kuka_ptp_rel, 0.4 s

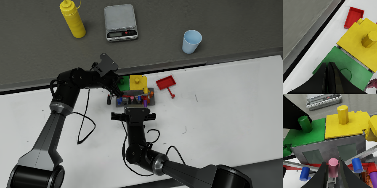R joints 56 116 -69 82 -52 -37, 408 3 133, 94 0 -35, -9 -97 -23, 11. L joints -19 122 -112 -33 56 53, 491 39 169, 33 -55 -77, -85 -52 1, 0. Camera 161 1 794, 38 -5 -92, -14 -99 0

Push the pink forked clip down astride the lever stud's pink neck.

R: PTP_REL {A1 -0.05, A2 0.40, A3 0.17, A4 -0.35, A5 0.01, A6 0.38}
R: GRIP(0.0)
L: PTP_REL {A1 0.02, A2 0.13, A3 -0.22, A4 0.01, A5 0.11, A6 -0.05}
